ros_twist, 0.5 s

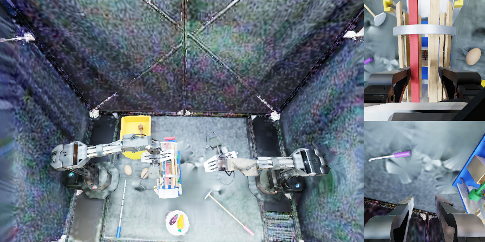R 54 -154 240, 33 11 -94, -35 94 -1, 30. L 45 91 230, -15 -21 -97, -7 98 -20, 43. Camera -225 -6 1236, 45 2 -89, 2 -100 -1

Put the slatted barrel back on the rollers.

right_twist: {linear: {x: 0.000, y: 0.000, z: 0.000}, angular: {x: 0.00, y: 0.00, z: 0.00}}
right_gripper: {position: 0.030}
left_twist: {linear: {x: 0.000, y: -0.001, z: -0.019}, angular: {x: 0.00, y: 0.00, z: 0.00}}
left_gripper: {position: 0.000}
